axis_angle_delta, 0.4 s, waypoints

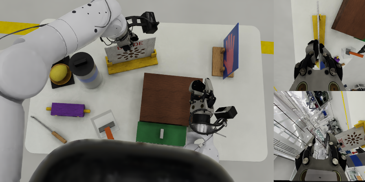R 394 -212 247, 100 -3 -4, -2 53 -85, 35. L 530 45 190, 7 -26 -96, -95 -30 1, 3. Camera 170 -9 1092, 20 2 -98, 8 -100 0

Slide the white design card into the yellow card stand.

right position: 0.0 0.0 0.0; rotation: 0.12 0.79 -0.60 0.1; gripper: 3.5
left position: 0.0 -0.1 -0.2; rotation: 0.72 -0.69 0.03 0.6; gripper: 3.5
